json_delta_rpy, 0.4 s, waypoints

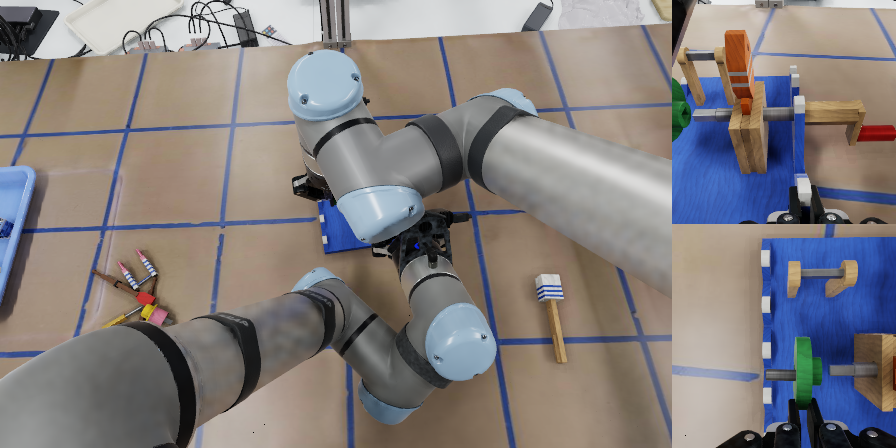R 551 11 91, 11 2 -99, 12 -99 0, 10. L 521 -104 46, 78 9 -61, 12 -99 0, 10. Camera 226 -16 698, 41 4 -91, -2 -100 -5

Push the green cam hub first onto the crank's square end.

{"right": {"position": {"x": 2.3, "y": -4.3, "z": 0.4}, "rotation": {"roll": -0.7, "pitch": 3.6, "yaw": 1.4}, "grip": 0.00}, "left": {"grip": 0.00}}
